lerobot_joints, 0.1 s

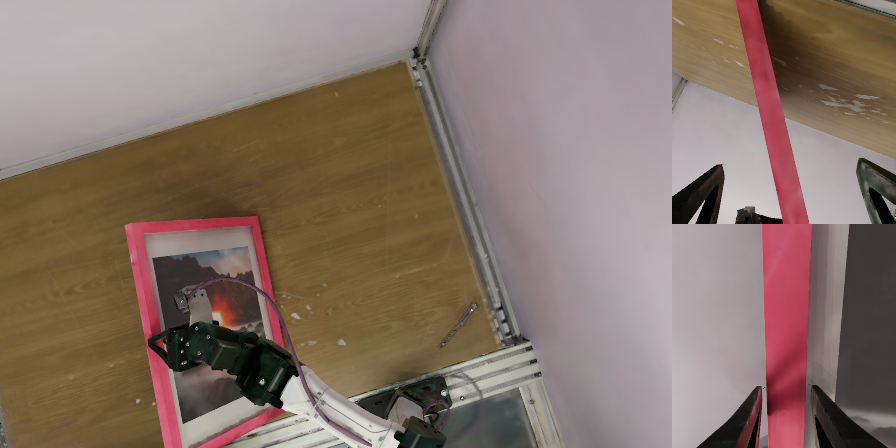R joints 44 93 82 -19 -24 70, 300 80 280, 28 84 -47, -4 -47 -88, 21. L joints -115 94 62 -71 -56 47, 22 29 140, 80 -24 -55, 1 92 -39, 70. Camera 331 -248 1233, 8 -2 -100, -29 -96 0
{"right_j1.pos": 44.4, "right_j2.pos": 93.1, "right_j3.pos": 82.0, "right_j4.pos": -19.2, "right_j5.pos": -24.2, "right_j6.pos": 70.1, "right_grip.pos": 24, "left_j1.pos": -115.2, "left_j2.pos": 93.6, "left_j3.pos": 61.8, "left_j4.pos": -70.8, "left_j5.pos": -55.7, "left_j6.pos": 46.7, "left_grip.pos": 79}

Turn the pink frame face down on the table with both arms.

{"right_j1.pos": 44.5, "right_j2.pos": 92.8, "right_j3.pos": 82.9, "right_j4.pos": -16.5, "right_j5.pos": -26.4, "right_j6.pos": 70.1, "right_grip.pos": 0, "left_j1.pos": -115.2, "left_j2.pos": 93.6, "left_j3.pos": 61.8, "left_j4.pos": -70.8, "left_j5.pos": -55.7, "left_j6.pos": 46.8, "left_grip.pos": 78}
